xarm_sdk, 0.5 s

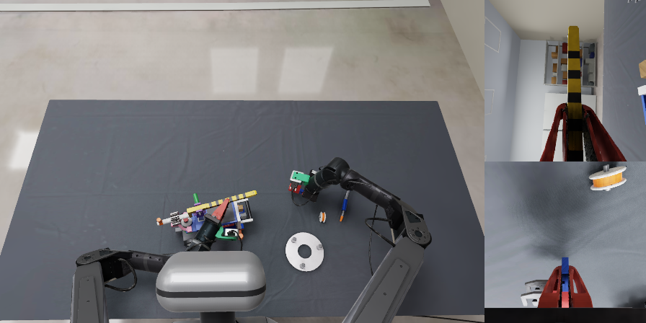R 497 -297 76, 10 23 -97, -92 38 0, 8. L 412 -4 225, 86 -50 0, -1 -3 -100, 12. Camera 65 -30 1208, 45 -3 -89, -3 -100 2
right.set_servo_cartesian([497.4, -297.4, 75.7, -179.8, 14.2, -112.5])
right.set_gripper_position(68)
left.set_servo_cartesian([412.2, -4.3, 225.1, -89.8, -1.8, -120.1])
left.set_gripper_position(104)

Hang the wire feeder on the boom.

right.set_servo_cartesian([491.1, -275.0, 105.2, -161.2, 18.2, -101.0])
right.set_gripper_position(0)
left.set_servo_cartesian([412.1, -4.3, 224.8, -89.8, -1.7, -120.1])
left.set_gripper_position(0)
